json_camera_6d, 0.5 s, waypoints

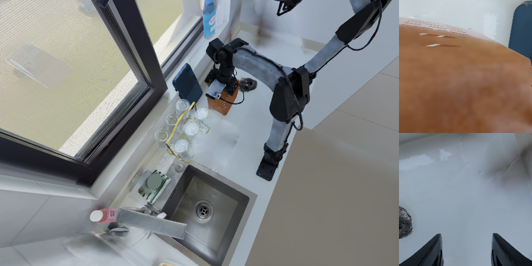R 379 -562 792, -23 13 96, 70 -67 25, 42. L 91 -199 805, -9 31 95, -87 -48 8, 90. Camera 818, -8 -41 -91
{"right": {"position": [0.379, -0.562, 0.792], "rotation": [-0.678, -0.732, -0.068, 0.698, -0.670, 0.255], "gripper": 0.042}, "left": {"position": [0.091, -0.199, 0.805], "rotation": [-0.478, 0.821, -0.313, -0.874, -0.479, 0.078], "gripper": 0.090}}

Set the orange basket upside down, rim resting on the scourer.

{"right": {"position": [0.379, -0.562, 0.792], "rotation": [-0.679, -0.731, -0.068, 0.697, -0.670, 0.254], "gripper": 0.042}, "left": {"position": [0.144, -0.261, 0.763], "rotation": [-0.704, 0.678, -0.209, -0.640, -0.734, -0.226], "gripper": 0.082}}
